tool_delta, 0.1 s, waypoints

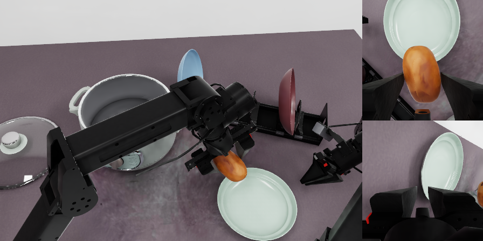R 317 684 396, -66 74 -17, -71 -68 -18, 19. L 116 614 403, 33 94 8, -86 34 -39, 57. Camera 753, 1 76 65, 100 -1 0

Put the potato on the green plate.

R500500500501501500501 L557473550508496501460
